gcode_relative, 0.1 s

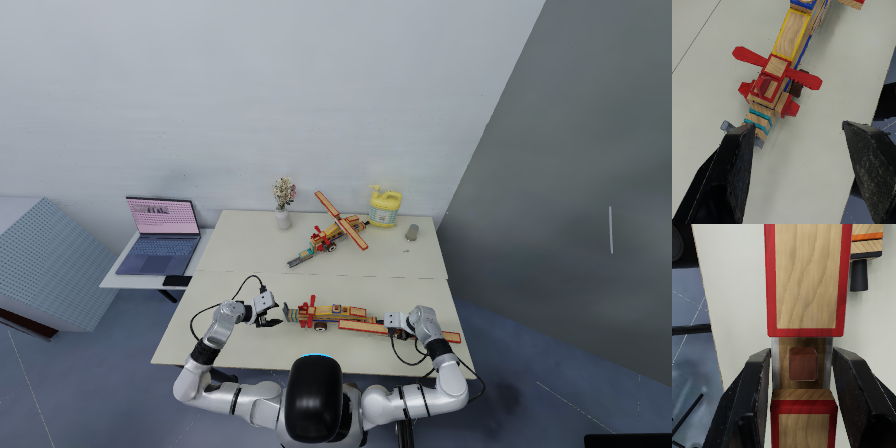R 233 -250 144, 2 26 -97, 100 -9 -1, 31. L 252 160 242, 28 -65 -71, -92 -39 0, 51. Camera -57 -44 1066, 65 2 -76, 3 -100 -1

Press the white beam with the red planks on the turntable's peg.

T1 G91 G1 X5.6 Y11.6 Z6.7 A0.0 B0.0 C0.0 S0.0
T2 G91 G1 X0.0 Y0.3 Z0.4 A0.2 B0.1 C0.2 S51.2
